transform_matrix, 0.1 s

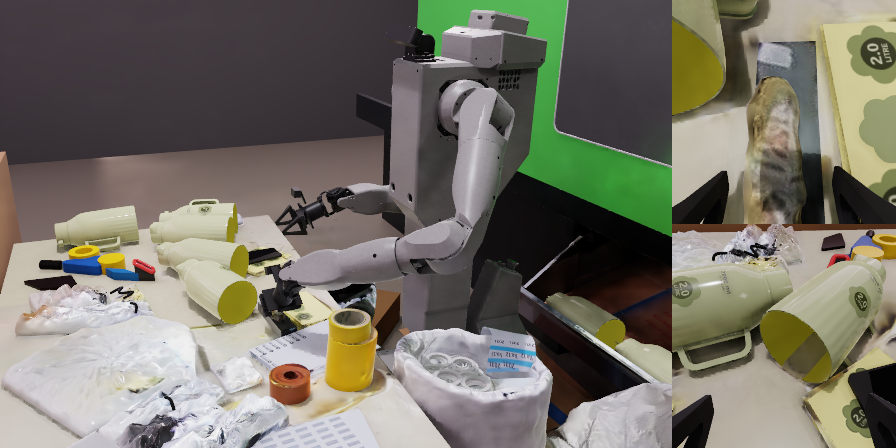R 444 -252 180, 93 -1 -36, -2 -100 -2, 89. L 555 55 43, 8 -64 -77, -99 -12 0, 62. Camera 970 1699 925, -32 -88 -34, -94 34 0
right matrix: 0.356 -0.023 0.934 0.444 -0.028 -1.000 -0.014 -0.252 0.934 -0.021 -0.357 0.180; gripper: 0.089
left matrix: 0.087 -0.993 0.076 0.555 -0.764 -0.115 -0.635 0.055 0.640 -0.003 -0.769 0.043; gripper: 0.062

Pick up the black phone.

right matrix: 0.364 -0.015 0.931 0.443 -0.025 -1.000 -0.007 -0.259 0.931 -0.021 -0.365 0.176
left matrix: 0.086 -0.993 0.078 0.556 -0.760 -0.116 -0.640 0.056 0.644 -0.005 -0.765 0.057
